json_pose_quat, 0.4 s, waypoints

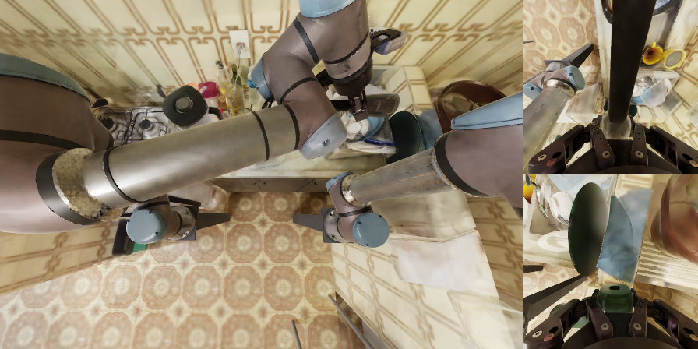R 273 -805 269, 0 0 -100, 19 -98 0, 65. L 346 -295 473, -1 -64 -77, 100 -2 0, 55. Camera 52 -18 833, 25 1 -97, 1 -100 -1
{"right": {"position": [0.273, -0.805, 0.269], "rotation": [0.000, 0.995, 0.096, -0.002], "gripper": 0.065}, "left": {"position": [0.346, -0.295, 0.473], "rotation": [0.241, 0.670, 0.659, -0.243], "gripper": 0.055}}

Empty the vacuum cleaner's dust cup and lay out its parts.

{"right": {"position": [0.250, -0.828, 0.252], "rotation": [0.000, 0.999, 0.043, -0.002], "gripper": 0.024}, "left": {"position": [0.346, -0.295, 0.472], "gripper": 0.015}}
